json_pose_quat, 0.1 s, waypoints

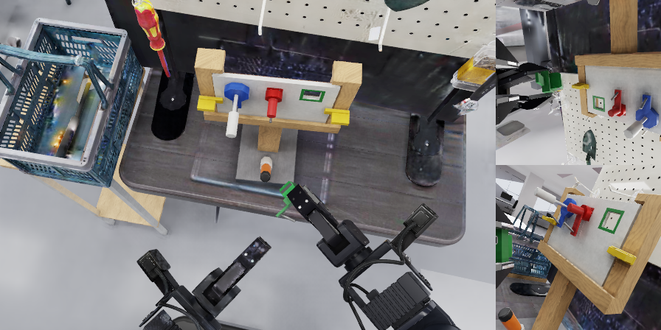R 417 -3 216, 64 77 -6, 29 -32 -90, 33. L 325 46 185, 81 -54 22, -21 8 97, 28. Camera 231 46 857, 32 7 -94, 21 -98 0
{"right": {"position": [0.417, -0.003, 0.216], "rotation": [0.577, -0.723, 0.092, -0.367], "gripper": 0.033}, "left": {"position": [0.325, 0.046, 0.185], "rotation": [0.679, 0.558, 0.279, 0.387], "gripper": 0.028}}

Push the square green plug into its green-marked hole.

{"right": {"position": [0.439, 0.001, 0.241], "rotation": [0.470, -0.745, 0.064, -0.469], "gripper": 0.021}, "left": {"position": [0.325, 0.047, 0.184], "rotation": [0.677, 0.559, 0.281, 0.388]}}
